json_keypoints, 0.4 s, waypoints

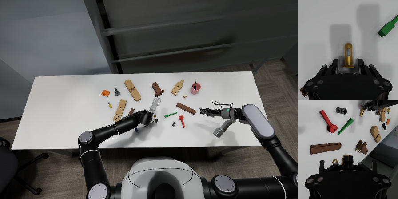R 408 -286 205, 34 63 -70, 17 69 70, 0. L 439 11 37, 29 -16 -94, -47 -88 1, 37. Camera 59 29 1159, 43 0 -90, -5 -100 -2
{"right": {"points": [367.0, -360.9, 289.4, 405.8, -292.7, 198.0, 409.3, -278.9, 212.0]}, "left": {"points": [403.6, 30.8, 150.0, 425.2, -13.5, 37.0, 451.9, 36.4, 36.7]}}

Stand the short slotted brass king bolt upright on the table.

{"left": {"points": [406.8, 28.3, 129.8, 428.2, -15.8, 16.7, 454.8, 34.3, 16.4]}}
